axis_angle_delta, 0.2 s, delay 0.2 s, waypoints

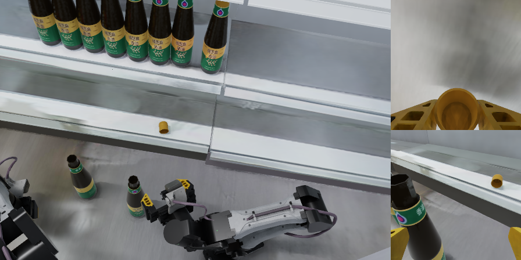R 200 -58 224, 97 10 -21, 10 -99 -2, 93. L 334 347 73, -2 -6 -100, -18 -98 6, 33. Camera -130 81 1108, 46 -30 -84, -41 -91 10

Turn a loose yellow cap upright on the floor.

right position: -2.2 2.9 -5.9; rotation: -0.24 -0.21 0.95 1.5; gripper: 9.4
left position: -2.1 1.0 -1.1; rotation: 0.34 0.93 0.12 13.6; gripper: 0.0
